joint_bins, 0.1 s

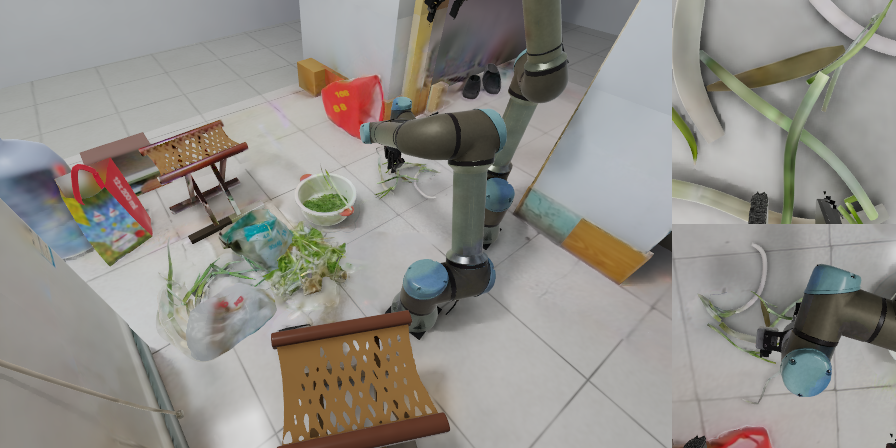R joints -61 -91 -26 -145 80 47, 360 -246 698, 20 -7 -98, 31 95 0, 87. L joints -126 -118 -91 -60 90 -101, 445 -242 90, 0 0 -100, -92 40 0, 26. Camera -152 790 1014, 45 -49 -74, -74 -67 0

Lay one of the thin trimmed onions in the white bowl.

128 128 128 128 128 128 254 128 124 125 134 128 128 75
